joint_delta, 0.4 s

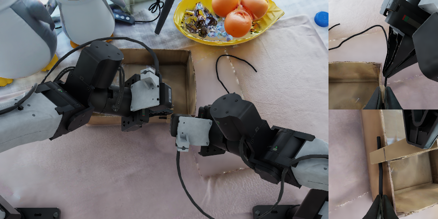R joints 49 72 26 0 3 -46, 215 -73 67, 49 49 -72, 85 -8 52, 3. L joints -39 89 42 6 40 31, 223 -14 119, 4 -87 -50, -100 -2 -4, 6. Camera -2 25 709, 36 -6 -93, -1 -100 5

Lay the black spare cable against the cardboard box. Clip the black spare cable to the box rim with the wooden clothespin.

R500500500500500500497 L500515504499499501494
